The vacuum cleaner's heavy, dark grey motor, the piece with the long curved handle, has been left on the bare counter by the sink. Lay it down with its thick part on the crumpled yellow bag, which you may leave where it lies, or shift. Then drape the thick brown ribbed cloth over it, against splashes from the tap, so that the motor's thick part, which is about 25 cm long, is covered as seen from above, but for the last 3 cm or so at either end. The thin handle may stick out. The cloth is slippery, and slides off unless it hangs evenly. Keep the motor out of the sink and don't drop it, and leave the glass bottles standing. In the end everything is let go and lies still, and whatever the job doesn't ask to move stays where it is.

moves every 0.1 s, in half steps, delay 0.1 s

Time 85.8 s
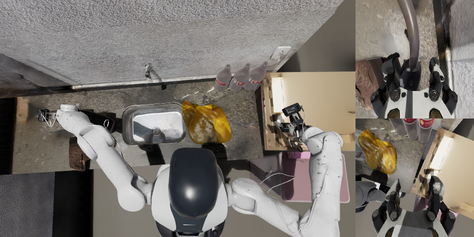C578 R611766299474580555592504538074e605700191 L309799318439576520509481598070e404708268

hold
hold
L492508504500502500492
L484518505500502500492
L480524505500502500495
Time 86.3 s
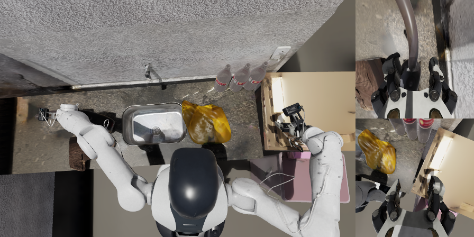C578 R611766299474580555592504538074e605701191 L309800319439576521509481598066e404709268

L480522505
L480522507
L480522507
L482522505
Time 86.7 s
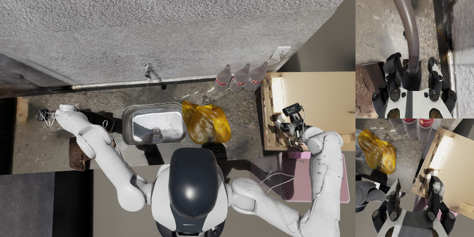C578 R611766299474580554592504538074e605701191 L305804320439576521510481598064e400714269

L484516505
L486516503
L486516505
L486516503
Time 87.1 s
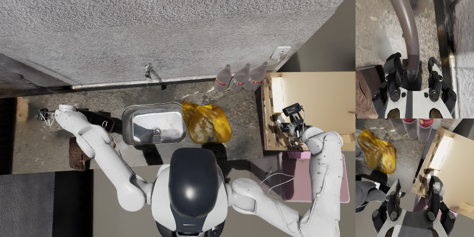C578 R612766299474580554592504538074e605701191 L302808321439576521510481598064e398719270

L488514503
L490512501
L490510503
L490510503
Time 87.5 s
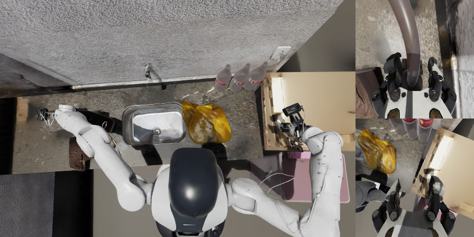C578 R612766299474580554592504538074e605701191 L300810322439576521510481598064e396722270

L492508502
L492508500
L492508500
L494508500
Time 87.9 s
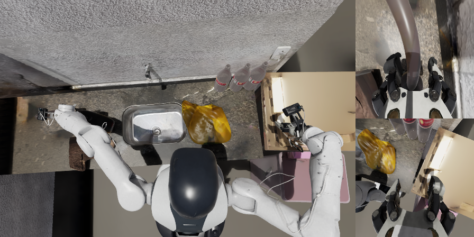C578 R612766299474580554592504538074e605701191 L298812322439576521510481598064e395725270

L494508500
L494506500500500502500
L494506500
L494506502
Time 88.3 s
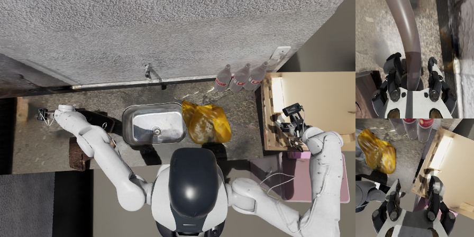C578 R612766299474580554592504538074e605701191 L297813322439576521510481598064e394726270

L492506502
L492508500
L494508500
L494506500
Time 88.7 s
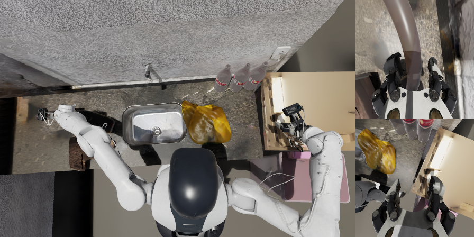C578 R612766299474580554592504538074e605701191 L296815323438576522511481598064e393728270

L496502500
hold
hold
hold
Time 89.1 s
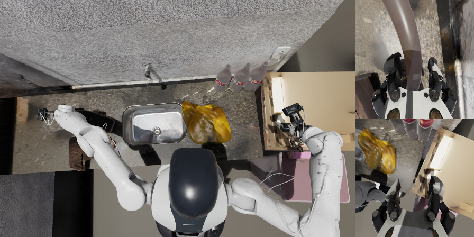C578 R612766299474580554592504538074e605701191 L295815323438576521511481598064e393729270

L500500500500500500460
L500500500500500500460
L500500500500500500460
L500500500500500500464
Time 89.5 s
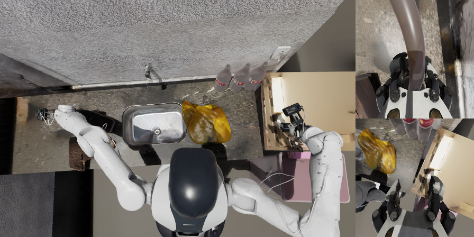C578 R612766299474580554592504538074e605701191 L295815323438576521511481598038e393729270

L500500500500500500464
L500500500500500500464
L510472495509500510490
L521442491515500519490
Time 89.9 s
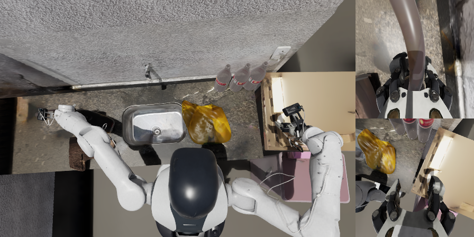C578 R612766299474580554592504538074e605701191 L296814323437575522511480597037e394727270

L537414486518502525490
L543398485520504529490
L545394485520508531490
L543396483520510531490
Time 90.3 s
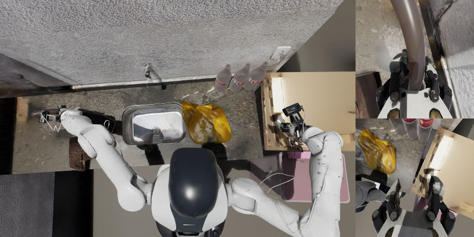C578 R612766299474580554592504538074e605701191 L303798321426558533518470594037e404712269

L539398482520512531490
L535400482520512531490
L533404484518512531490
L535406486518514531490
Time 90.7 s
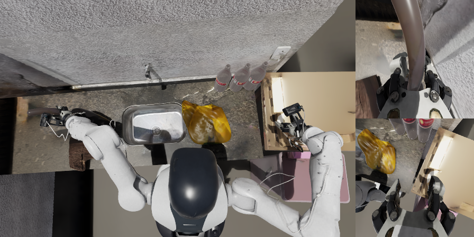C578 R612766299474580554592504538074e605701191 L311780318420536547534463586037e415701267

L535408486520516531490
L533410484520516531490
L535404482520518531490
L541398482518520529490
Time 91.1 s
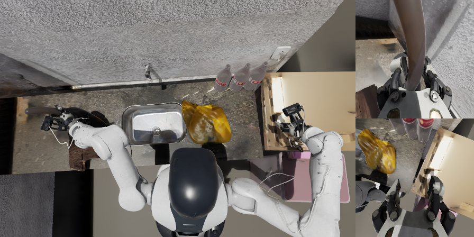C578 R612766299474580554592504538074e605701191 L320763316422513561553461576035e424698267

L543390479516520525490
L545382479515520523490
L525416484513512515490e521474479
L501456490508502508490e499480480
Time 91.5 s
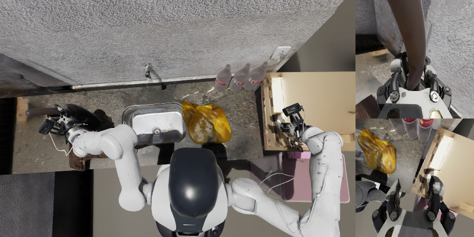C578 R612766299474580554592504538074e605701191 L329746314432497573569464563034e432696267

L494478494506498502490
L498480500
L498480500
L498480500
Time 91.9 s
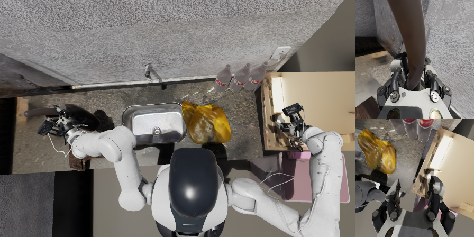C578 R612766299474580554592504538074e605701191 L329744313432495573569464562034e431694265

L498482500
L498488500
L498492500
L498494500
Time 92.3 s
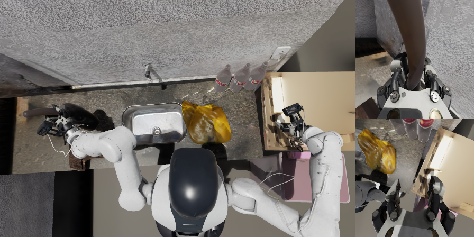C578 R612766299474580554592504538074e605701191 L329742313432494573569464562034e432694265

hold
hold
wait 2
Le500496496
L500498500500502496490e493488488
